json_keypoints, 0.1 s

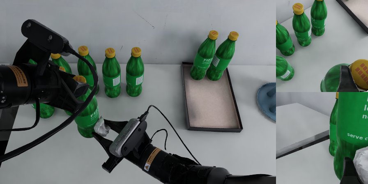R 244 45 201, 58 80 -18, 81 -59 1, 33. L 265 82 358, 53 -45 -72, -63 -78 3, 28. Camera 2 -8 721, 56 -6 -83, -4 -100 5
{"right": {"points": [174.5, -50.8, 222.6, 222.5, 60.1, 200.4, 265.1, 29.3, 201.0]}, "left": {"points": [202.1, 136.1, 443.9, 250.4, 63.1, 358.4, 280.6, 100.2, 357.1]}}

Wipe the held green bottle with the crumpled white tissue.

{"right": {"points": [175.5, -53.2, 189.3, 225.8, 55.4, 164.6, 263.4, 28.1, 164.6]}, "left": {"points": [200.8, 134.3, 444.2, 257.1, 71.3, 358.4, 269.8, 86.7, 357.7]}}
